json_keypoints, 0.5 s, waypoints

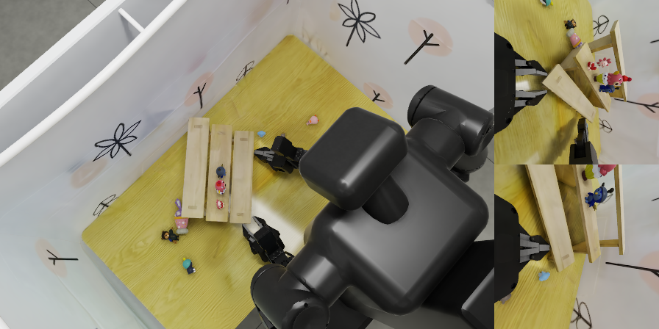R 306 -38 40, 75 33 -58, 40 -91 0, 0. L 171 141 41, 80 -13 -58, -16 -99 0, 32. Camera 101 225 1349, 16 -16 -98, -72 -69 0
{"right": {"points": [216.5, -77.8, 108.8, 302.4, -29.2, 39.7, 310.5, -47.5, 39.8]}, "left": {"points": [74.1, 156.5, 111.0, 166.6, 115.0, 41.5, 174.9, 166.7, 41.4]}}

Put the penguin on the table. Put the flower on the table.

{"right": {"points": [201.4, -77.8, 140.0, 287.4, -29.5, 70.9, 295.5, -47.8, 71.0]}, "left": {"points": [59.2, 156.4, 142.1, 151.7, 115.1, 72.7, 160.0, 166.0, 72.7]}}
